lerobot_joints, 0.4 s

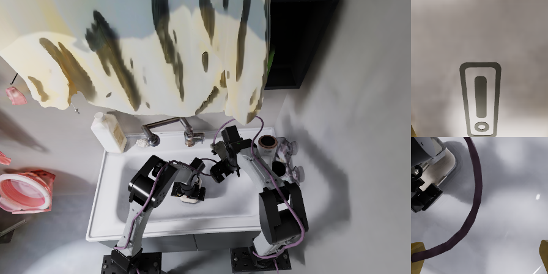R joints 14 93 66 -50 -5 -21, 317 -136 105, 19 14 -97, 57 -82 -1, 94. L joints -35 131 67 -27 0 -23, 287 29 -103, -2 1 -100, -21 -98 -1, 94. Camera -92 -38 985, 54 -2 -84, -5 -100 -1
{"right_j1.pos": 13.9, "right_j2.pos": 92.6, "right_j3.pos": 65.5, "right_j4.pos": -50.0, "right_j5.pos": -5.3, "right_j6.pos": -20.5, "right_grip.pos": 99, "left_j1.pos": -34.8, "left_j2.pos": 131.4, "left_j3.pos": 67.3, "left_j4.pos": -27.1, "left_j5.pos": 0.2, "left_j6.pos": -22.7, "left_grip.pos": 100}

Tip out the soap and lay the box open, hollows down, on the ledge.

{"right_j1.pos": 13.9, "right_j2.pos": 92.6, "right_j3.pos": 65.5, "right_j4.pos": -50.0, "right_j5.pos": -5.3, "right_j6.pos": -20.5, "right_grip.pos": 100, "left_j1.pos": -34.7, "left_j2.pos": 128.0, "left_j3.pos": 67.6, "left_j4.pos": -30.4, "left_j5.pos": 0.3, "left_j6.pos": -22.5, "left_grip.pos": 76}
